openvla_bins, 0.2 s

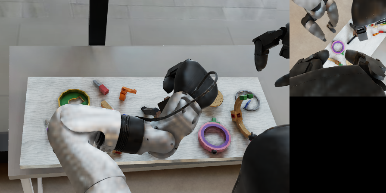R 231 -41 696, -50 71 49, -70 -67 24, 32, tips -21 78 124, -19 118 116, -53 60 56. L 66 6 768, -39 14 91, 74 -53 40, 59, tips 6 48 129, 6 116 134, 42 40 58. Camera 780, 14 -61 -78

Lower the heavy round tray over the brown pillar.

128 128 128 128 128 128 102 128 128 128 128 128 128 128 128 128 114 126 126 123 133 101 252 130 120 128 130 136 128 128 128 128
